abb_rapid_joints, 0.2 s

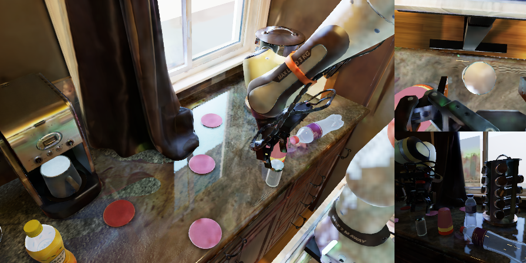R joints -3 -15 -2 -162 -6 126 -5, 257 -33 109, -38 -4 -93, -7 100 -1, 88. Camera -7 548 749, 55 -50 -66, -67 -74 0
MoveAbsJ [-3.2,-15.2,-1.5,-162.0,-6.0,125.9,-4.6], vmax, fine, tool0;
g_MoveTo 87.8;

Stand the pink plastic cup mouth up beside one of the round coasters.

MoveAbsJ [0.0,-9.0,3.8,-150.9,-15.7,113.4,-7.5], vmax, fine, tool0;
